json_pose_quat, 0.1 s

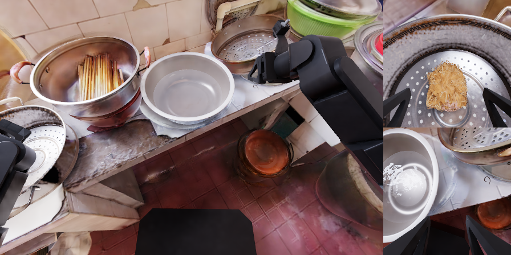R 597 -165 167, 48 30 -82, 23 -95 -21, 49. L 390 552 82, 20 64 -74, 95 -30 0, 99. Base. Camera 217 26 520, 50 0 -86, 1 -100 0
{"right": {"position": [0.597, -0.165, 0.167], "rotation": [0.135, -0.951, -0.084, -0.265], "gripper": 0.049}, "left": {"position": [0.390, 0.552, 0.082], "rotation": [0.211, -0.753, -0.552, -0.291], "gripper": 0.099}, "base": [0.000, 0.000, 0.000]}

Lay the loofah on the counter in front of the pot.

{"right": {"gripper": 0.050}, "left": {"position": [0.394, 0.555, 0.080], "rotation": [0.211, -0.753, -0.547, -0.297]}}
